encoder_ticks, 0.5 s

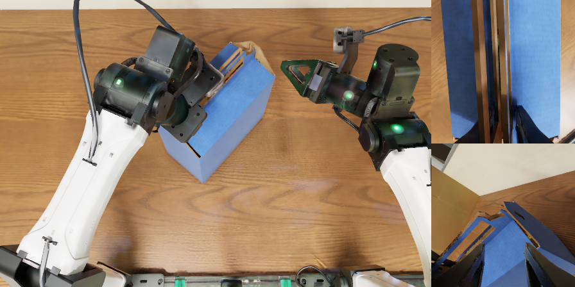R joints 5 80 64 -9 -42 31, 403 -107 292, 62 72 -32, 35 -62 -71, 36. L joints -25 94 102 -77 7 18, 320 85 253, 26 -25 -93, -68 -74 0, 21. Camera 53 36 883, 32 0 -95, 0 -100 0
2105,2961,2779,1950,1569,2396,36,1763,3116,3206,1173,2132,2250,21

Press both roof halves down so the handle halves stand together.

2059,3055,2884,1835,1534,1997,37,1763,3116,3206,1173,2132,2250,21
